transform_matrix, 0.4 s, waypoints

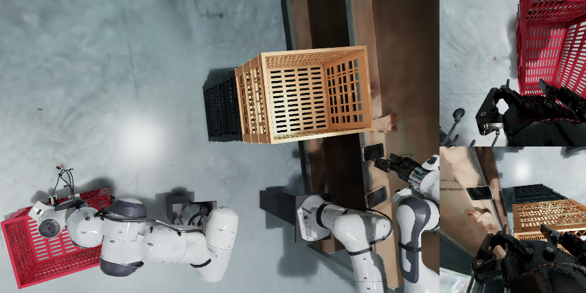R 286 -344 910, 35 3 -94, -4 100 2, 88. L 47 883 332, -2 10 -100, -99 -15 0, 79. Camera 366 614 1901, -3 -30 -95, -1 -95 30
right matrix: -0.937 -0.038 0.347 0.286 -0.029 0.999 0.029 -0.344 -0.347 0.017 -0.938 0.910; gripper: 0.088
left matrix: 0.152 -0.988 -0.018 0.047 -0.984 -0.153 0.095 0.883 -0.097 0.003 -0.995 0.332; gripper: 0.079

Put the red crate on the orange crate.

right matrix: -0.938 -0.038 0.346 0.286 -0.029 0.999 0.030 -0.344 -0.347 0.018 -0.938 0.910
left matrix: 0.208 -0.978 -0.023 0.033 -0.973 -0.209 0.094 0.903 -0.097 0.003 -0.995 0.299; gripper: 0.080
